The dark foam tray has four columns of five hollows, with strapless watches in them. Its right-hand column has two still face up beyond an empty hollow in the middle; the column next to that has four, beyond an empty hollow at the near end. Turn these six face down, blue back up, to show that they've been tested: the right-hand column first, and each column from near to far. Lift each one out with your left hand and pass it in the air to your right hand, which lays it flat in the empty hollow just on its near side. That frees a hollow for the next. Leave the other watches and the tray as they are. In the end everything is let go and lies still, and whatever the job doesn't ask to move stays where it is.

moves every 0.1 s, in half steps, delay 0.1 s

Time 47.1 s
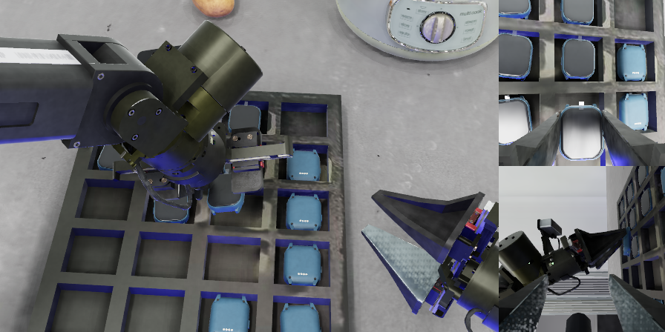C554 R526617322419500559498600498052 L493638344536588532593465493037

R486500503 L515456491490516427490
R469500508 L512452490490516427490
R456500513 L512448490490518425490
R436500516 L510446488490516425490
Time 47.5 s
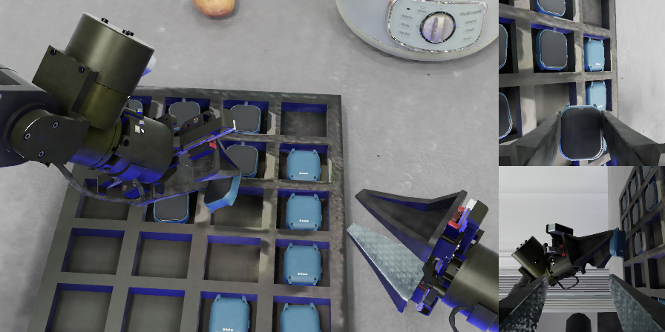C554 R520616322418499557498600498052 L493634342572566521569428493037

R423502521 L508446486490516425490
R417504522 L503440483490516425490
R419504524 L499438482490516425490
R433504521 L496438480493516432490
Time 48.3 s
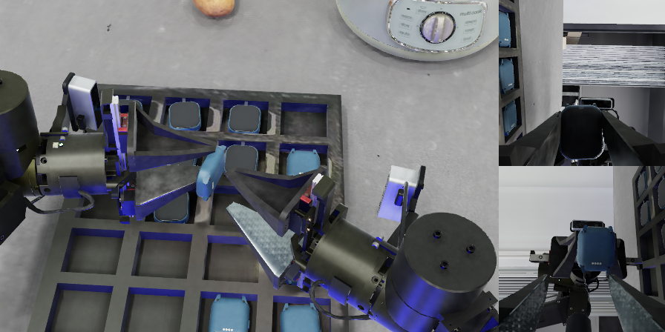C554 R495616328418499557498600498052 L491620338600503506503400502037

R496506503 L498482490503504493490
R500506502 L499490494
R500506502 L501494496
R503506504 L501496496
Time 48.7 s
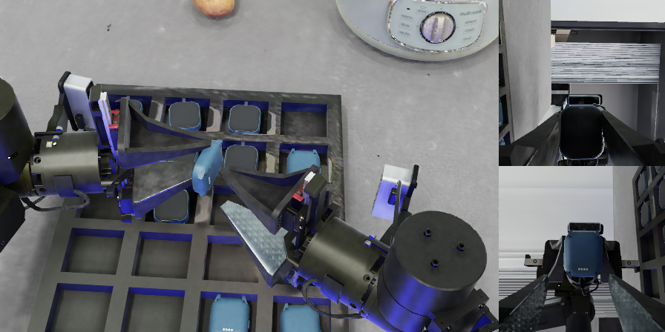C554 R494616328418499558498600498052 L491619337600500506500400502037

R502504502 L501494496
L501494496
L500496498
hold
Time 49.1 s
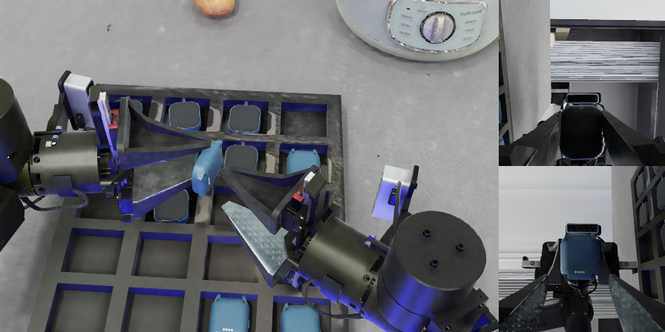C554 R494616328419500558498600498052 L491618337600500504500400501037

hold
hold
hold
R495500505
R487500509
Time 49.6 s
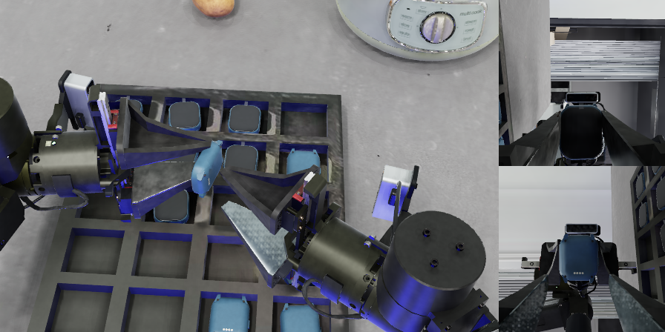C554 R494617328419500558498600498052 L491618337600500504500400501037

R478500514
R473500517
R477502517498498500492
R482502512498498500492
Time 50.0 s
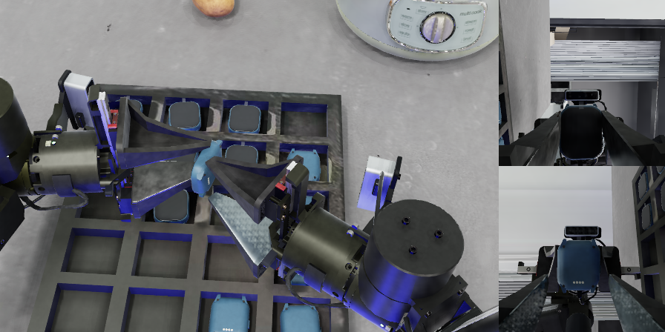C554 R490617331419500558498600498049 L491618337600500504500400501037

R491500506500500500479
R494500501500500500483
R498502500498500500491
R498502500498500500491
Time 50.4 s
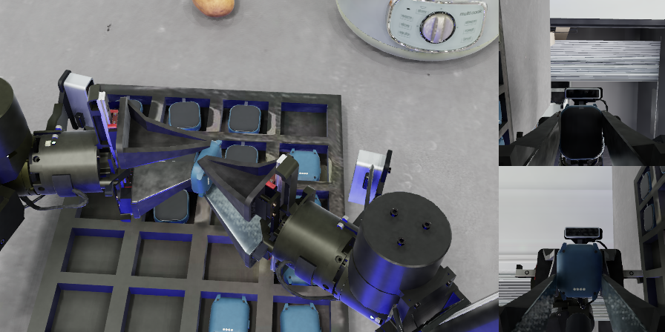C554 R489616332419500558498600498037 L491618337600500504500400501037

R498502500498500500491
L500500500500500500514
L500500500500500500512
L490500502500500500508
R498496500 L483500505
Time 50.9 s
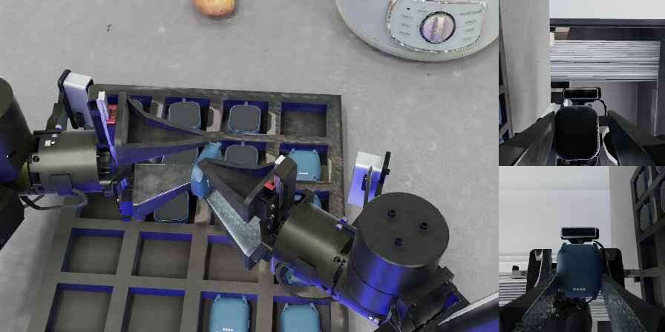C554 R489617332419501558499600496037 L491618337600500504500400501049

R502496498501498494490 L460500516
R504498497500496488490 L443502523500498500500
R509502494496494470490 L428502530498480498500
R511512492492492457490 L421502533498466498500
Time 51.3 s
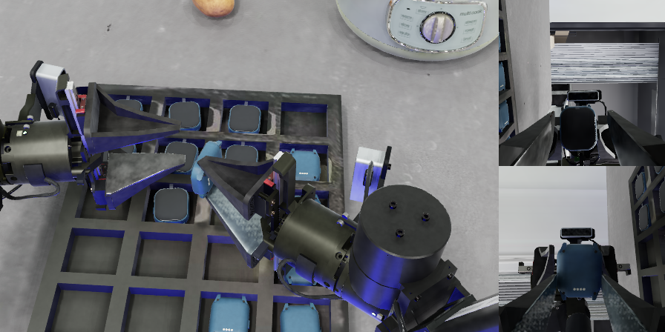C554 R490617332419508558506600495037 L481618341600499509499400500049

R510522488487490441490 L427502534498464498500
R512536486483488430490 L435502535498468498500
R513544481482486424490 L455502523496478499500
R517548481483486422490 L468502514496486501500
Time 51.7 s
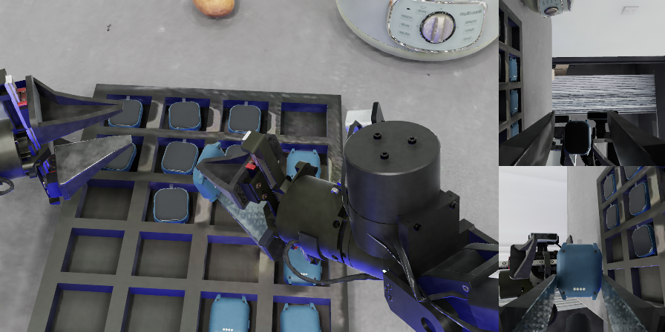C554 R491618331425543550543590489037 L469618347596498529499400499049

R518548478483486422490 L485502505496494501500
R519546480483486422490 L492506501
R521550482481488422490 L498508500
R523552481482488424490 L498506500
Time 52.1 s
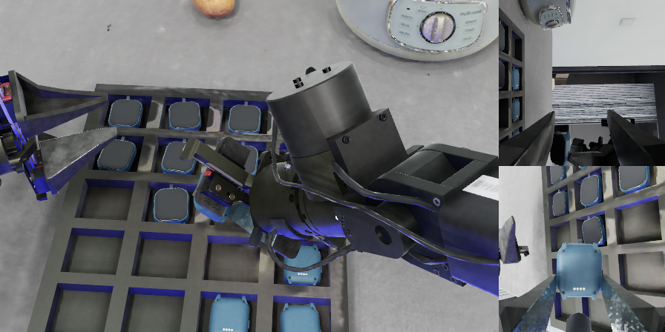C554 R491625328449577538580559486037 L467617348595499531499400499049

R523556483483488424490 L498506498
R523556483483488424490 L500506498
R524558485485490432490 L500504498
R524558487487492441490
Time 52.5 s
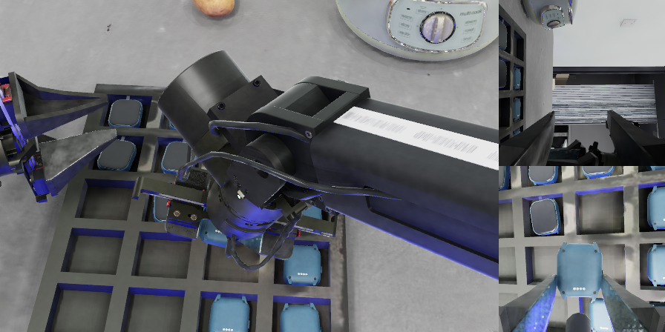C554 R492635326486595526598517489037 L467618348595499531499400501049

R519550492493494463490
R515540495497498482490
R510520500501500494490
R507510503
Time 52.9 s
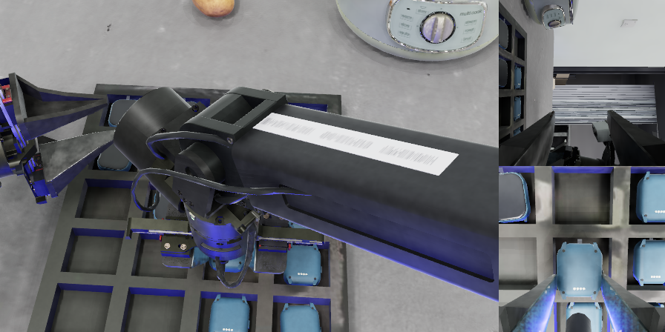C554 R493642325500597523600502491037 L467618348595499531499400501049

R507504503
R506504501
R508504500
R508502500
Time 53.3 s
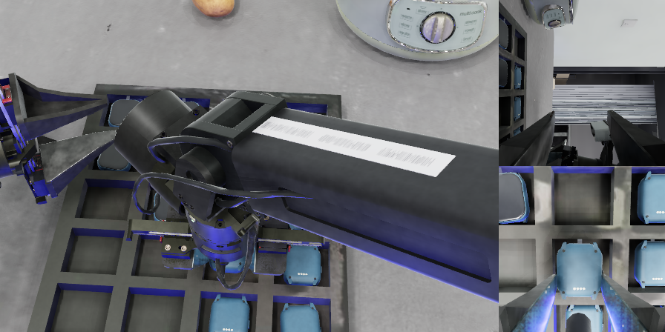C554 R493642325500597523600502491037 L467618348595499531499400501049

R506502501
R504502499
hold
hold
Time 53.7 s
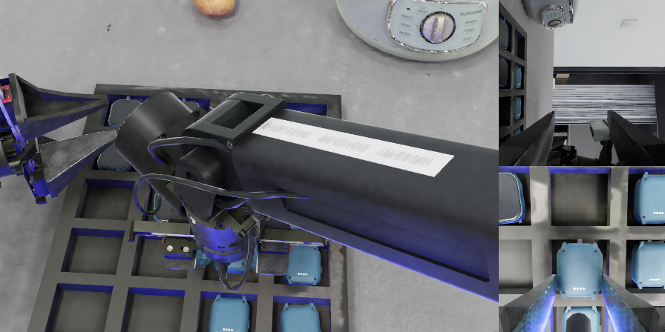C554 R494643325501597523600501491037 L467618348595499531499400501049

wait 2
R498508500
R498516500500496500490
R498522500
R496524503
R496522503
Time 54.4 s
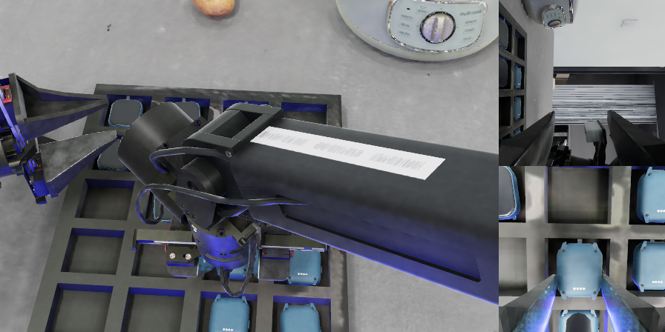C554 R494646325502597523600500493037 L467618348595499531499400501049

R496520503
R496512503500500502514
R496504503500500502506
R496502501
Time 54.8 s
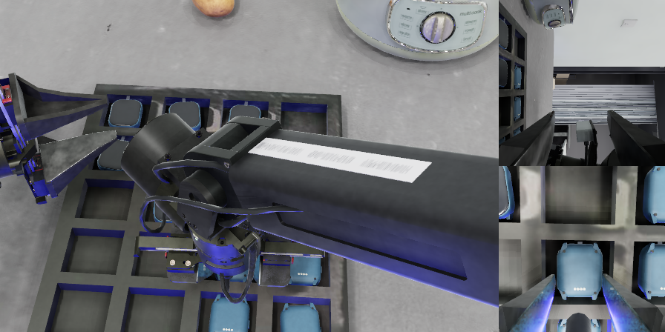C554 R494649325501597523600501493044 L467618348595499531499400501049

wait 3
R500490500
R500476500
R502462500502502510500 L511504506501500504493
R500450502506504521500 L522508510500500510493
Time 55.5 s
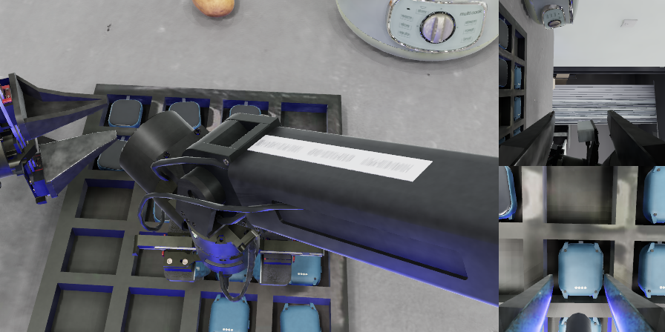C554 R494646325500597523600502493043 L467618348595500532500400501046

R503450506508506541509 L540518519503498526500
R505456507511508557509 L553526524504498540500
R506456511515508566506 L558540528503496557500
R505454517518510572500 L558548528503496569500
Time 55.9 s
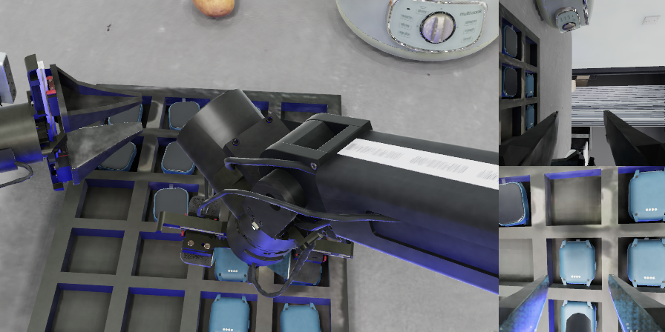C554 R499639325474592530594531488051 L477621353593519533521402498042

R508452521518510574500 L552550525504496575500
R510450520518508574500 L543548520504496577500
R516446521520508574500 L534546520505496578500
R518444521520508576500 L530544519505496578500
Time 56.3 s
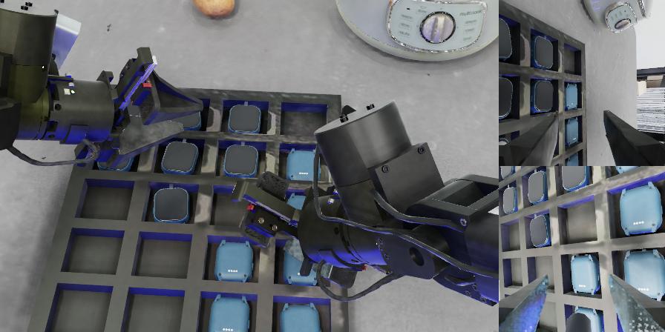C554 R505634328442570542572568485052 L487629357574558535563422495042

R525440524520508576500 L524544518504496577500
R533436524522508573500 L520542519504496577500
R544430526522506573500 L517542517506496576500
R552430527522506571500 L516542517506494576500
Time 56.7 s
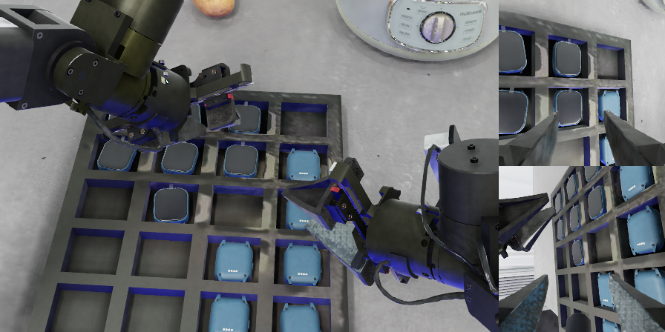C554 R513627333423535553534593488052 L493636360539584537592460493042

R555432524521502559500 L511544514505494568500
R557434520520502549500 L507542513505494560500
R541448513515498534500 L502538510503496538500
R527462505510496522500 L500532510502496520500
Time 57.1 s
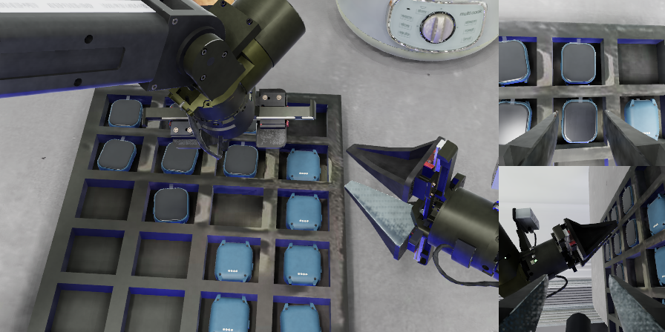C554 R526620338421505560503600495052 L496644361506591540600497492042

R509474496506494511500 L501516508501496508500
R499482494505494505500 L500504510503496504500
R493488493504494501500 L499498506
R495490495504496501500 L497498507
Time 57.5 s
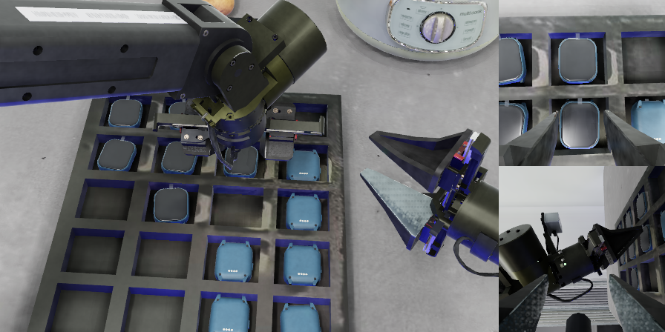C554 R527618339420501560498600496052 L496646362504592540600500492042

R495490495504496499500 L497500505
R495490495504496499500 L499500504
R495494495
R497498496
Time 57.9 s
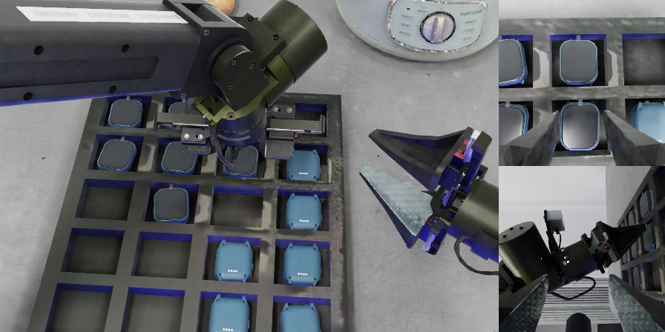C554 R527617338419500559498600497052 L496646362503591541600500493042

hold
hold
hold
hold
